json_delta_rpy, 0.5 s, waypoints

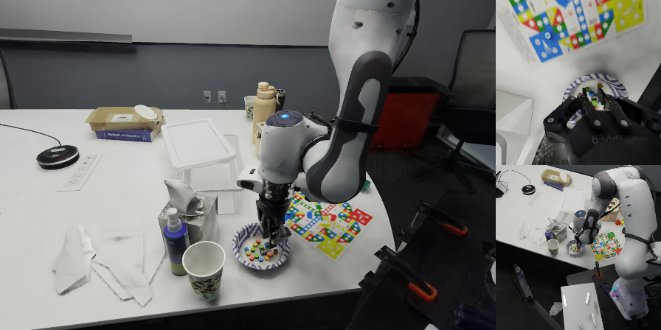R 456 126 35, 0 0 -100, -94 35 0, 31. Camera 167 515 590, 58 -59 -56, -70 -72 4

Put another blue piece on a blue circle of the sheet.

{"arm": {"position": {"x": -1.4, "y": 1.4, "z": -8.0}, "rotation": {"roll": -0.1, "pitch": 0.0, "yaw": 0.1}}}
